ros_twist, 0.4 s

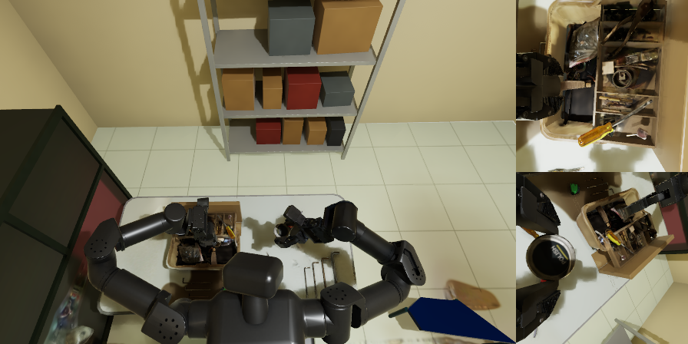R 357 -95 274, 32 56 -77, 87 -50 0, 68. L 340 219 188, -1 -1 -100, 8 -100 1, 0. Camera -112 -24 1392, 57 2 -82, 0 -100 -2

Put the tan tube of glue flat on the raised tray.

right_twist: {linear: {x: 0.000, y: 0.000, z: 0.000}, angular: {x: 0.00, y: 0.00, z: 0.00}}
right_gripper: {position: 0.057}
left_twist: {linear: {x: -0.010, y: 0.002, z: -0.032}, angular: {x: 0.00, y: 0.00, z: 0.02}}
left_gripper: {position: 0.011}
